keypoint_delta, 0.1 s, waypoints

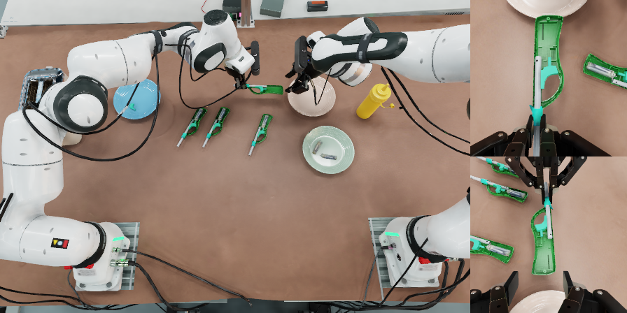R 183 924 610, -53 85 5, 8 -1 100, 61. L 14 962 629, 24 97 0, 0 0 -100, 11. Camera 1050, -2 95 32, 100 2 0

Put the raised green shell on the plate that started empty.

R487502509502500490502503499 L500500499500500513500500490
